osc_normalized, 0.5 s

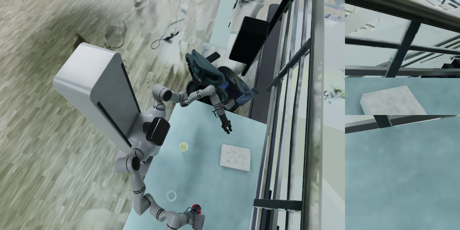R 446 -317 156, 42 26 -87, 8 -96 -25, 53. L 485 254 237, 68 -52 -51, -36 -85 39, 31. Camera 266 -294 1454, -15 39 -91, 93 36 0

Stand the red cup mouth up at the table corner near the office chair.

[-0.047, 0.513, 0.325, 0.700, 0.116, -0.003, -0.60, -0.261, -0.483, 0.106, -0.668, 0.201, -0.234, 0.06]
